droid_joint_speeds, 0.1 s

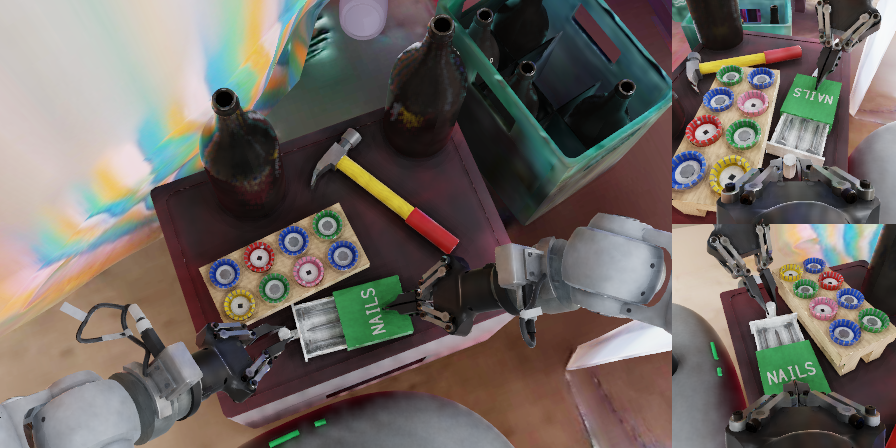R joints 38 -3 -103 129 43 -14 -26, 282 -148 372, 23 67 -70, 95 -32 0, 0. L joints -38 -38 106 -129 -71 13 -7, 297 -18 371, 17 -68 -71, -97 -25 0, 14. Camera 136 -25 1389, 25 -10 -96, -36 -93 0

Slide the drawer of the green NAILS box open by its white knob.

[0.00, 0.01, 0.00, 0.00, 0.00, 0.00, 0.01, 1.00, -0.03, 0.11, 0.03, 0.00, 0.08, 0.00, 0.10, 1.00]
